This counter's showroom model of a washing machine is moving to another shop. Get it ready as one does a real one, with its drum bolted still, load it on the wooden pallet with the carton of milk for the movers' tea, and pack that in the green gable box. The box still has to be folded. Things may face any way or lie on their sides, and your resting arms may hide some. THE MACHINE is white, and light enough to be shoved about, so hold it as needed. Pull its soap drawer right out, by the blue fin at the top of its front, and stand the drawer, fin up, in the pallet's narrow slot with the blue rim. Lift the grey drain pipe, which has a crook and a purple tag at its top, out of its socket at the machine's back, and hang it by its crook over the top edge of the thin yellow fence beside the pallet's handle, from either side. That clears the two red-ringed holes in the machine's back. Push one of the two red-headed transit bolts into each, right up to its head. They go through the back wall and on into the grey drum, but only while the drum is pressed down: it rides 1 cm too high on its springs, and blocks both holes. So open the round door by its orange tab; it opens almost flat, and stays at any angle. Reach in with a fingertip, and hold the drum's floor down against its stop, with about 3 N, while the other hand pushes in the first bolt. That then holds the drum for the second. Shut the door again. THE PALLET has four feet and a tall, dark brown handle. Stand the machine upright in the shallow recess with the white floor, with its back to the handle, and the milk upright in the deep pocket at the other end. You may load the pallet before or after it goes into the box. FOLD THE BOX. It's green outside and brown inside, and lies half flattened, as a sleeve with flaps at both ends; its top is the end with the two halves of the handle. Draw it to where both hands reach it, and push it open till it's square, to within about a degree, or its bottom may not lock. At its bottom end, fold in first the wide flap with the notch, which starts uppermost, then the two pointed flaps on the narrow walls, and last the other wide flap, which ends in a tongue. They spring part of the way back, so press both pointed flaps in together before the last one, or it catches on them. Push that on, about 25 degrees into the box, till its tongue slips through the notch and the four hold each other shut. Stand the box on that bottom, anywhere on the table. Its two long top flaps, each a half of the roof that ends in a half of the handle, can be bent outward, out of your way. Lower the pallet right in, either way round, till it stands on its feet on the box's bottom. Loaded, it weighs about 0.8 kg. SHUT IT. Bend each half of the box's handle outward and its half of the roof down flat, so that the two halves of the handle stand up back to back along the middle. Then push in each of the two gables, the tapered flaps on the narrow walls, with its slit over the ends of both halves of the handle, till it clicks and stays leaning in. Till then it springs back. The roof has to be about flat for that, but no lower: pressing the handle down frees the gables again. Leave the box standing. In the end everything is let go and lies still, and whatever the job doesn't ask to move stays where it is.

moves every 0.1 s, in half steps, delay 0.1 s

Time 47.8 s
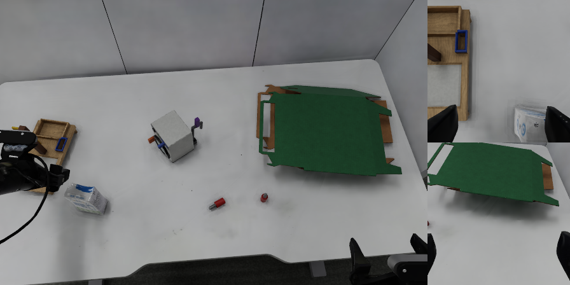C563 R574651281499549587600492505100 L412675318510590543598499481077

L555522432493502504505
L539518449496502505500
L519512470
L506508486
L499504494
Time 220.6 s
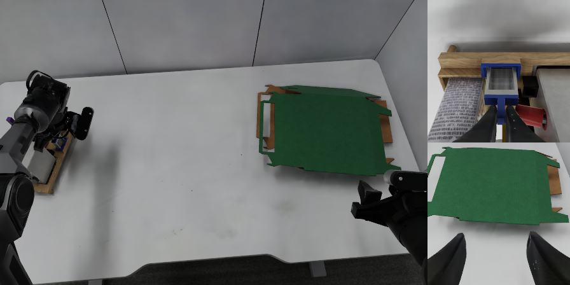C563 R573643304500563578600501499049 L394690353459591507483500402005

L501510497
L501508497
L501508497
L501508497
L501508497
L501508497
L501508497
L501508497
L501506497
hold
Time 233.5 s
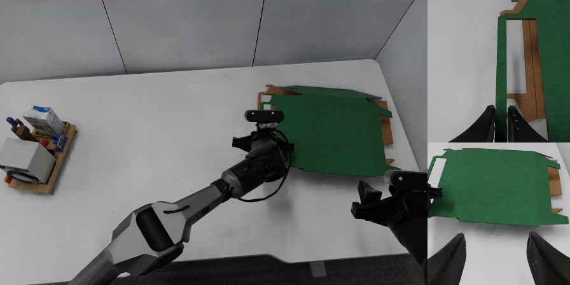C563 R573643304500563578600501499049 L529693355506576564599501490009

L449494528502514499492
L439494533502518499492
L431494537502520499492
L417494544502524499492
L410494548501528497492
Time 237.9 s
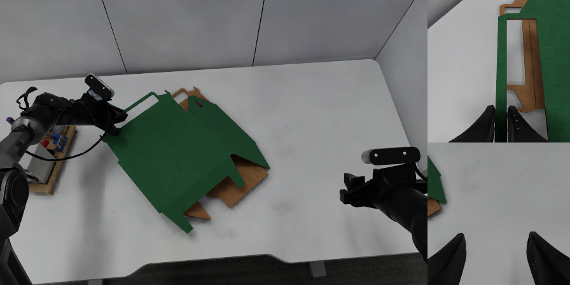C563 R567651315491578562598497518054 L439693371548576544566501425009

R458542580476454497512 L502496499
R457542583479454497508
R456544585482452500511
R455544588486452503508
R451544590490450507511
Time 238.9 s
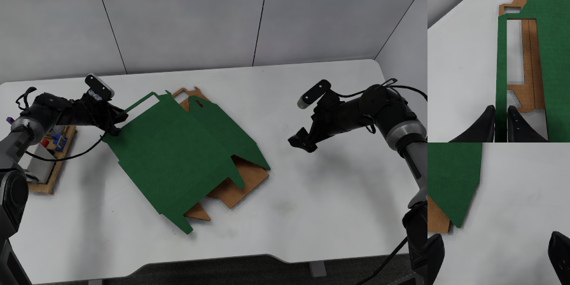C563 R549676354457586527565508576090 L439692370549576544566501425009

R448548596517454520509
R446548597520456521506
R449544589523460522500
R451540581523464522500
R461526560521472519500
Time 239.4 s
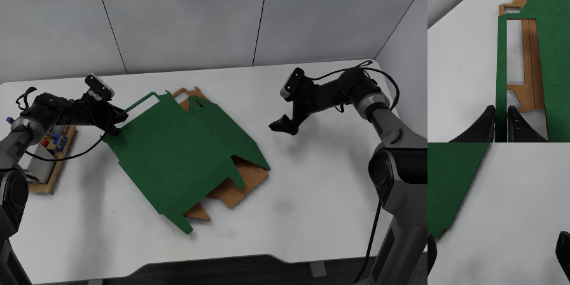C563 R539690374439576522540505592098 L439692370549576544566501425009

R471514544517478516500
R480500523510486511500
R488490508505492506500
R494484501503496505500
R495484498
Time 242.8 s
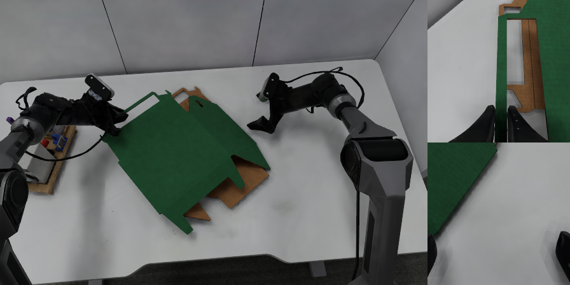C563 R526702380432570521531502595098 L439692370549576544566501425009

R487512505
R488512504
R489514501
R489518496
R491516496
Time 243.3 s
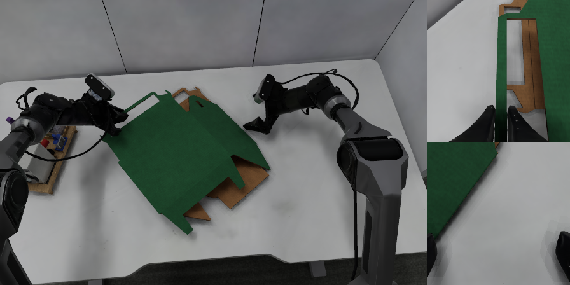C563 R524703380432570522531500595098 L439692370549576544566501425009

R494514496
R497510499
R499508498
R499508498
R499508498
R499508498
R499508498
R498506501
R498506501
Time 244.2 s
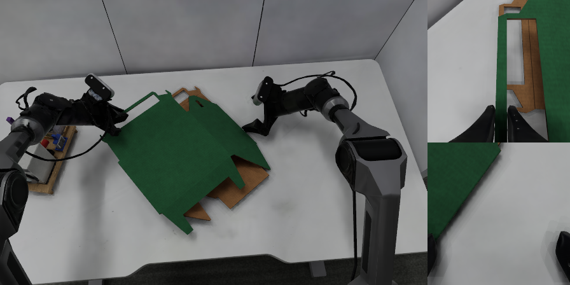C563 R524705380432570522531501595098 L439692370549576544566501425009

R498504501
R498504501
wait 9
L509486509
L521472519
L531462529
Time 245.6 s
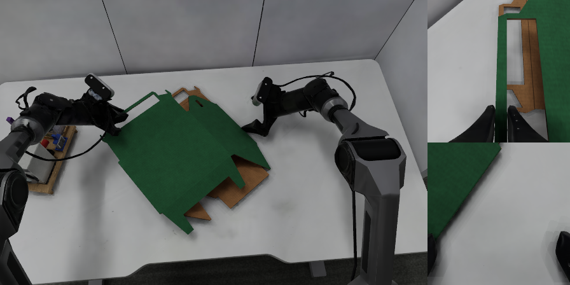C563 R523705380433570522531500595099 L440691371549576543566500425009

L539458536
L545464540
R498500496 L548474541
R498500496 L552486541
R495500496 L555492542
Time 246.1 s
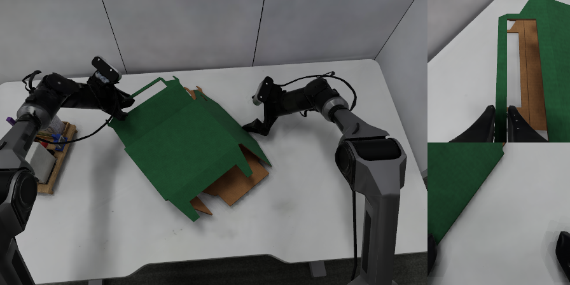C563 R524705380433570523532500595099 L446682378549576544565502424009

R495500496 L541502528
R495500496 L540504525
R495500494 L540506525
R495500494 L540506527
R492500493 L531510518
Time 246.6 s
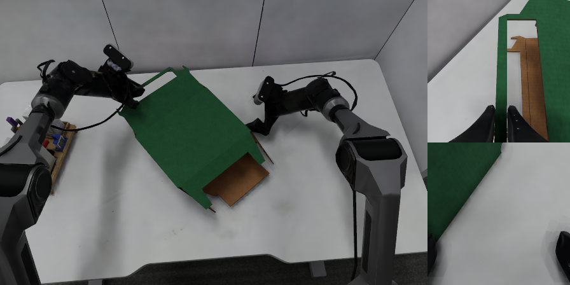C563 R524705381433570523533500595099 L452681383549576544565502424009

R492500493 L528512515
R492500493 L525512514
R491500491 L526512516
R491500491 L526512516
R491500491 L525512514
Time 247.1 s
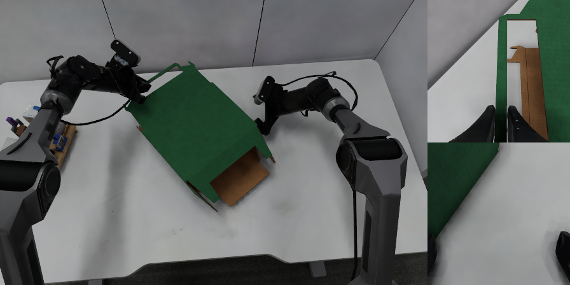C563 R525705381433570524533500594099 L456680386549576544566501425009

R491500491 L523512515
R491500491 L520512512
R491500491 L515512508
R492500493 L512512505
R495500494 L511512504
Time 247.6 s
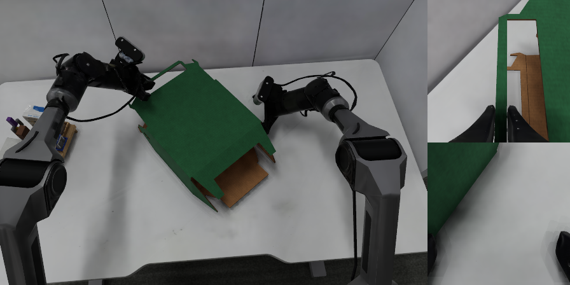C563 R524705381433570523532500595099 L458681388549576543566500425009

R497500495 L511512504
R500500496 L512512505
R498500496 L511512504
R497500495 L511512504
R500500496 L511512504
R500500496 L511512504
R497500495 L511512504
R498500496 L509510504
R498500496 L508508503
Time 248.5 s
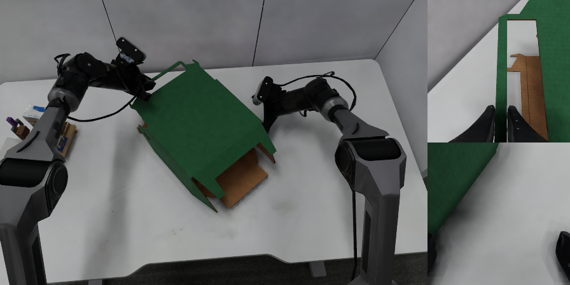C563 R524705380433570523532500595099 L458681388549576543566500425009

R500500496 L506504504
R500500496 L505502502
R498500496 L504500503
R498500496 L504500503
R500500496 L504500503
R500500496 L504500503
R498500496 L504500503
R498500496 L504500503
R498500496 L504500503
R500500496
R500500496
R498500496 L503496501
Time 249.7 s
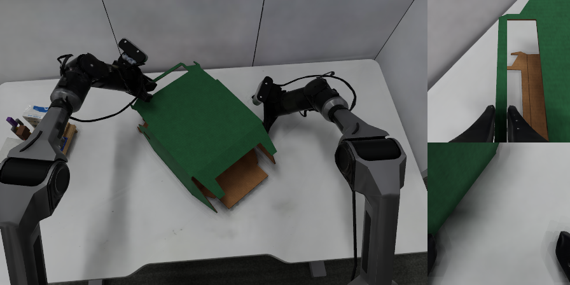C563 R524705380433570523532500595099 L459683388548577543566500425009

R498500496
R498500496 L500498500501498497514
R498500496 L502498499501498497514
R498500496 L500498500500500500511
R504500500 L491504496
R508500503 L486504494
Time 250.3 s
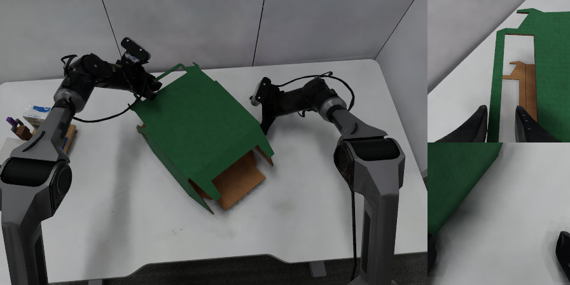C563 R522705379432570522531500595099 L461682389549575544568499426022

R508500503 L484504495500504504500
R508500503 L484482495500504504500
R508500503 L483460493500506504500
R508500503 L502446477499506507505
R508500503 L518442460497506508505
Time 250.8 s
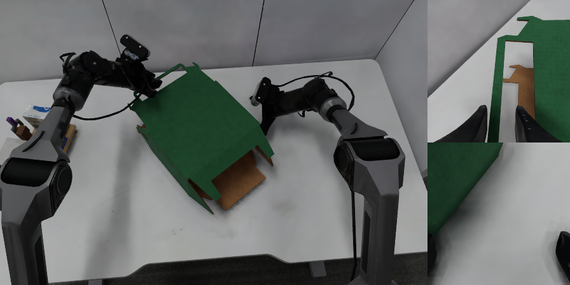C563 R522705379432570521531500595099 L462679389550575544568498427023

R505500502 L551458433496506511512
R505500502 L575476413495508512510
R504500503 L588494404493508513513
R504500503 L588498404496506513509
R504500503 L574504415497504513511
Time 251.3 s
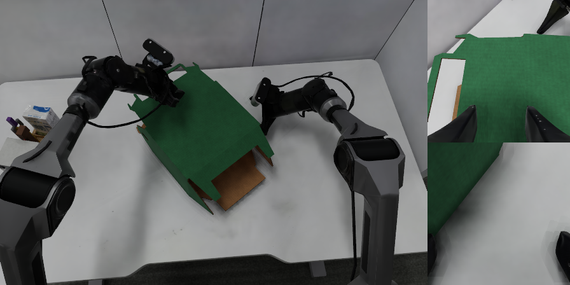C563 R522705379432570521531501595099 L481672373548579539566498425043

R504500503 L560508429499504512508
R504500503 L527524460500504509500
R504500503 L498540483502502508500
R504500503 L480542497502502508500
L474538502504502507500
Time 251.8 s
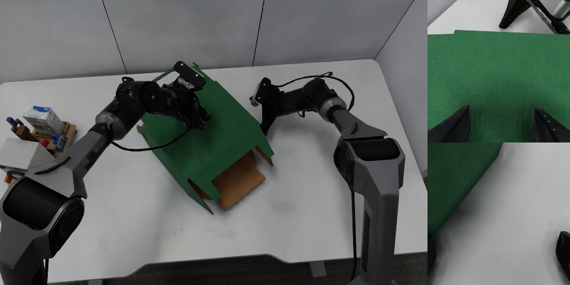C563 R522705379432570521531501595099 L491677363545580538566498425050

L474532502503504505500
L473532500501504506500
L472532498499504507500
L472534494497504508500
L471534492496504509500
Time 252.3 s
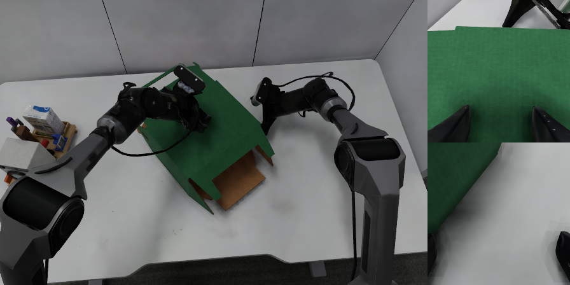C563 R523705379432570522531501595099 L492678364547578541566500425050

L471532492496504509500
L471532492494504510500
L471534492494504510500
L471532492494504510500
L470532490494504510500
L470534490494504510500
L471534492494504510500
L471532492494504510500
L470532490494504510500
L470534490494504510500
L471532492494504510500
L471534492494504510500
L500500500500500500500
hold
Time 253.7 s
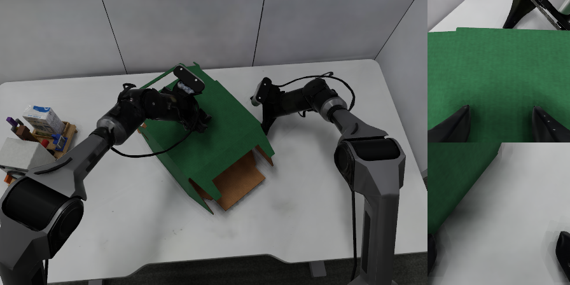C563 R523705379432570522531501595099 L492678364547578542566500425050

L494504501
L489504501
L486504503
L486504503
L485510501
L483516497
L483520497
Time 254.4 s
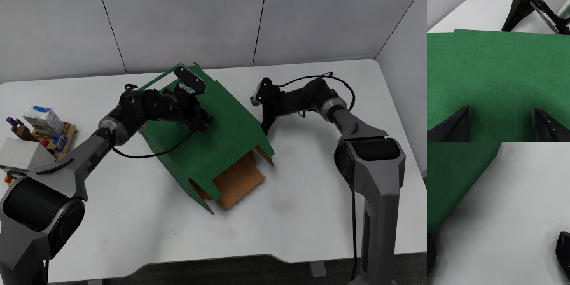C563 R523705379432570521531501595099 L493678364548577542567499426050

L479524495
L478528491498502505500
L476532488496504506500
L476532488495504507500
L478530487495504507500
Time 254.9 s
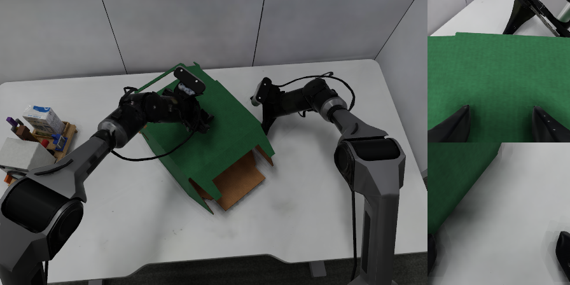C563 R523705379432570521531501595099 L493678365549575544567500426050

L479530486493504508500
L479530486493502508500
L478530487493502508500
L477530489493502508500
L478530487493502508500
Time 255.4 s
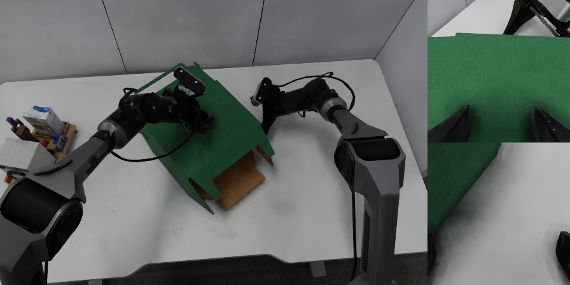C563 R523705379432570521531501595099 L493678365549575545567501426050

L478530487493502508500
L478530487493502508500
L478530487491504509500
L478530487491504509500
L482528487493504508500
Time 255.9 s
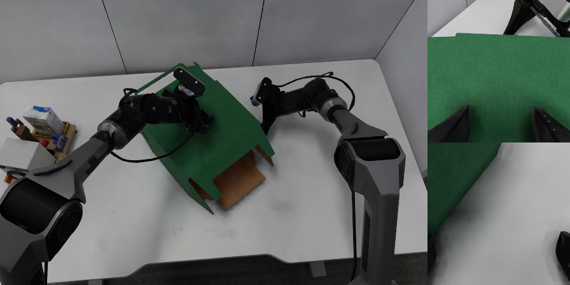C563 R523705379432570521531501595099 L493678365549575545567501426050

L480528488493504508500
L482528487493504508500
L482528487492504506500
L482528487492504506500
L482528487493504508500
L482528487492502506500
L482528487490502507500
L482528487490502507500
L483528488492502506500
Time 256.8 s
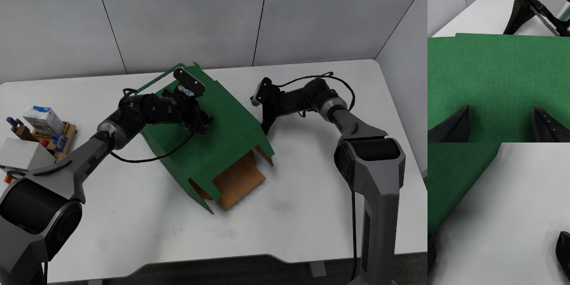C563 R523705379432570521531501595099 L493678365549574545567501426050

R519476497 L483528488492502506500
R538452494 L483528488492504506500
R559420488499502498500 L483528488492504506500
R571394482499504498500 L483528488493504508500
R551384463495516491500 L483528488490504507500
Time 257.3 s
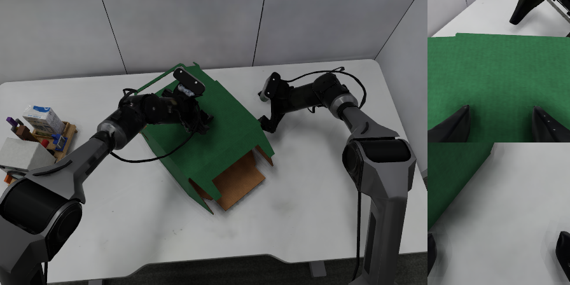C563 R529698380433571523532499595099 L493678365549574545567501426050

R527386448493526486500 L483528488490502507500
R505388435495538482500 L483528488492504506500
R493390429502544481500 L482528491492502506500
R491394429512548485491 L481528489493504508500
R493398425520548487491 L483528488492504506500
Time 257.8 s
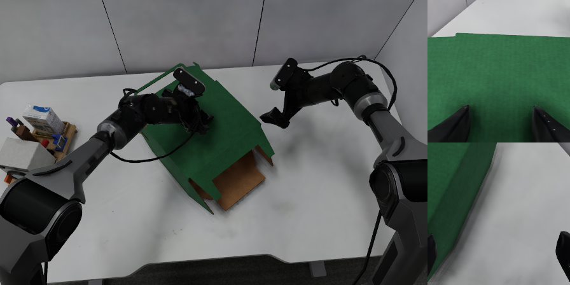C563 R534673369447578535551496586097 L493678365549574545567501426050

R493424420525544492489 L483528488492504506500
R491448417527542495493 L483528488493504508500
R488470414527532504490 L483528488492502506500
R483480414529526512492 L483528488490502507500
R478484412531516522490 L483528488492504506500
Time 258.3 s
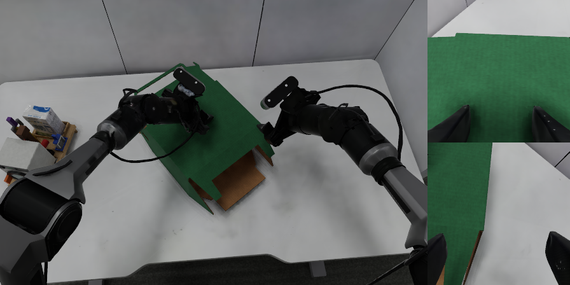C563 R531661349465572560573480566078 L493678365549574545567501426050

R475482412532510531493 L483528488492504506500
R472506409524504530490 L483528488493504508500
R473530408516500532493 L483528488490502507500
R477562411504500529492 L483528488490502507500
R481582413497498524494 L483528488492504506500
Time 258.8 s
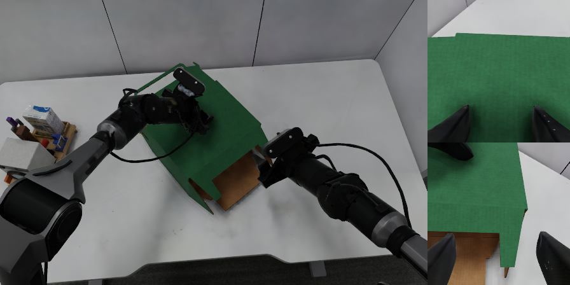C563 R527665331457557570578484560064 L493678365549574545567501426050

R481586422492496520500 L483528488492504506500
R482582429488494517500 L483528488493504508500
R485566445488494513500 L483528488492504506500
R488552454489494510500 L483528488492504506500
R493528472494496505500 L483528488493504508500
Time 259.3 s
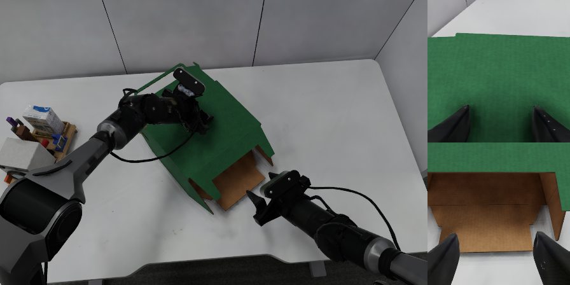C563 R524682315449557564578499562060 L493678365549574545567501426050

R495512485 L483528488490502507500
R496506493 L483528488492502506500
R497504495 L483528488492502506500
R499504494 L483528488492504506500
R499504494 L483528488492504506500
R499504494 L483528488493504508500
R500504496 L483528488490502507500
R500504496 L483528488490502507500
R499504494 L483528488492502506500
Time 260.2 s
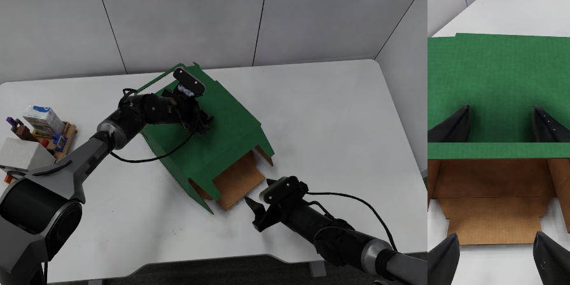C563 R524683314448558563578500563060 L493678365549574545567501426050

R497504495 L483528488492502506500
R497504495 L483528488492504506500
R500504496 L483528488493504508500
R500504496 L479528486493504508500
R500504496 L476530483492504506500
R497504495 L476530483493504508500
R497504495 L478528484492504506500
R500504496 L482528487492502506500
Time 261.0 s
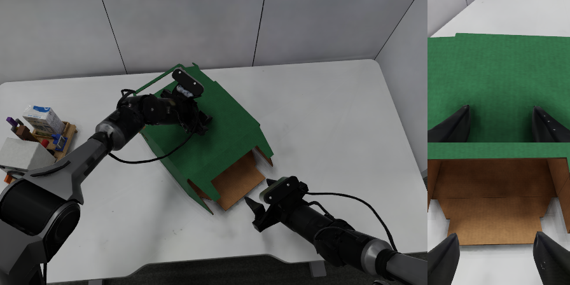C563 R524683314448557563578501563060 L492678364549575545567501426050

R500504496 L482528487492502506500
R500504496 L482528487490502507500
R500504496 L483528488492502506500
R500504496 L483528488492502506500
R500504496 L483528488492502506500
R501504497 L483530488492504506500
R501504497 L483528488492504506500
R501504497 L482528487492504506500
R500504496 L483528488490502507500
R500504496 L483528488490502507500
R487496509504498503500 L483528488492502506500
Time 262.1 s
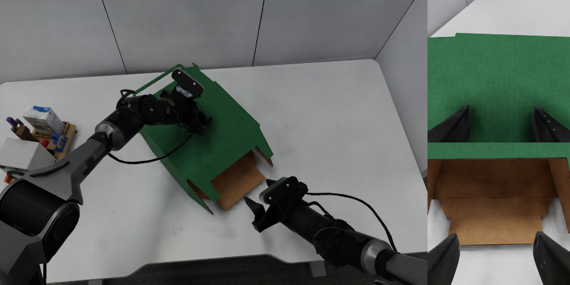C563 R523683314448557563578501563060 L492678364549574545567501426050

R476488523507498505500 L483528488492502506500
R460474545511498508500 L483528488492504506500
R448460560515498512500 L483530488493504508500
R442456567516500514500 L483530488493504508500
R441456568516500514500 L483528488492504506500
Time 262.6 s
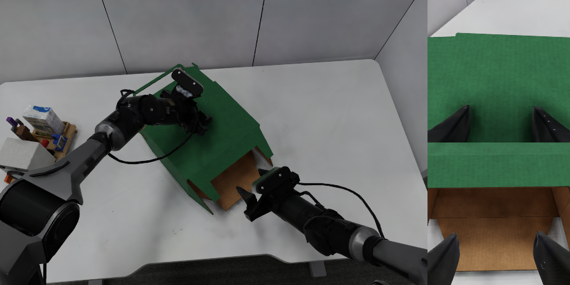C563 R518680321446552566577501563060 L492678364549574545567501426050

R449468559513500512500 L483528488493504508500
R457478549511500508500 L483530488493504508500
R472502532504500503500 L483528488492504506500
R480518519500500500500 L483528488492504506500
R484526517495500496500 L483528488493504508500
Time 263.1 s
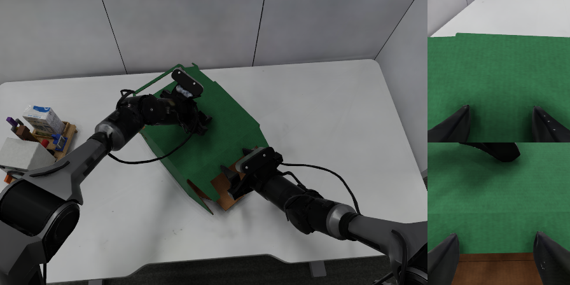C563 R509678331444546568577501563060 L492678364549574545567501426050

R482526518495500494500 L483528488492502506500
R481522521491500491500 L483530488490502507500
R481522521488500490500 L483528488492504506500
R484516517491500491500 L483528488492504506500
R487512514492500493500 L485528488492504506500
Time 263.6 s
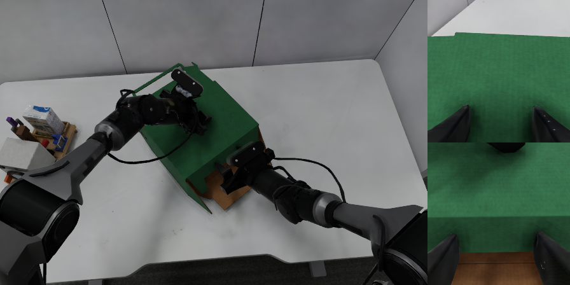C563 R506682335446552566577501563060 L491678364549575545567501426050

R494518483492500493509 L486528487492504506500
R497524454492500493509 L486528487492504506500
R499532422492498493520 L486528487490504507500
R503536400491498491516 L486530487490504507500
R503528395494500492522 L486528487492504506500
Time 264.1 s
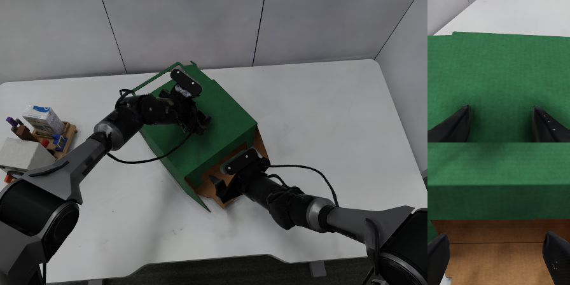C563 R505688325448560561577501564083 L491678364549574546567501426050

R501524396495502494515 L487528488492504506500
R501530441498502496508 L486528487492504506500
R501540484 L486528487492504506500
R504540521 L486528487492504506500
R506542533 L486528487492504506500
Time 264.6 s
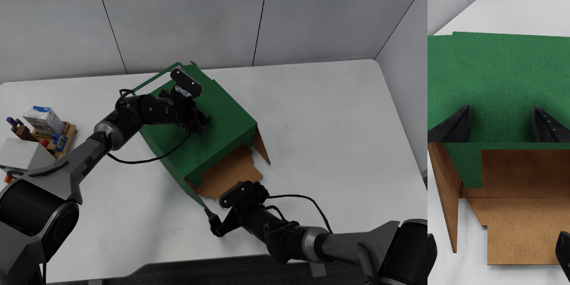C563 R504694313450563560577500564098 L491678364549574546567501426050

R517526547 L486528487492504506500
R525508557 L488528486490504507500
R522506565 L488528486490504507500
R513500570 L486528487492504506500
R507496557 L486528489492504506500
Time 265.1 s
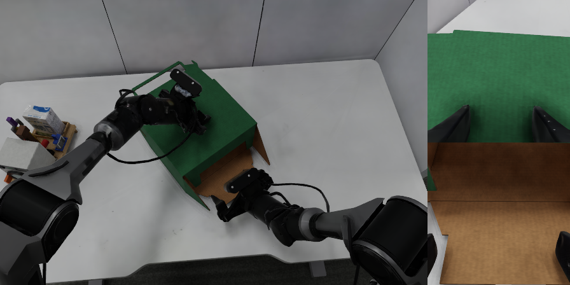C563 R508698324450562561578500563098 L491678364549574546567501426050

R508494543 L486528489493504508500
R536488500 L486528487492504506500
R561480465 L486528487492504506500
R579480471 L486528487493504508500
R587484494 L486530487490504507500
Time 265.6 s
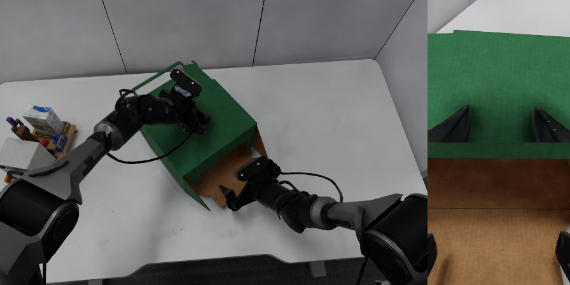C563 R516696327450562560577501563098 L491678364549574546567501426050

R581490517 L485530488490504507500
R572496526 L486528487492504506500
R528512524 L486528487492504506500
R487524522 L486528487493504508500
R453520508 L486528487492504506500
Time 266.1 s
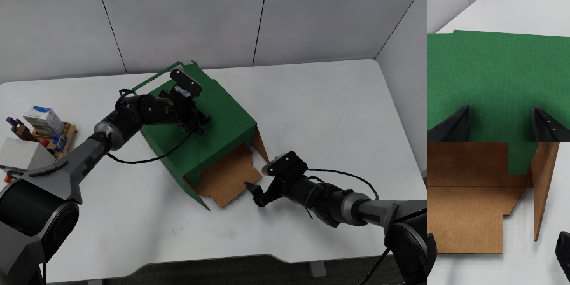C563 R528697331450564559577502563098 L491678364549574546567501426050

R440508497 L485528488492504506500
R431498492 L485528488492504506500
R427494497 L486528487492504506500
R431494506 L486528487492504506500
R439496513 L486528487490504507500
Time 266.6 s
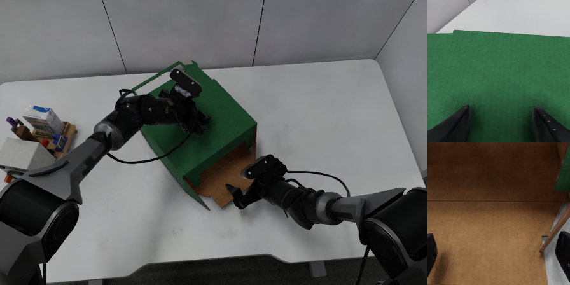C563 R516699331450563560577502564098 L491678364549574546567501426050

R454498515 L486530487490504507500
R464498514 L488528486492504506500
R477498507 L487526488492504506500
R488498504 L486528487493504508500
R494498501 L486528487492504506500
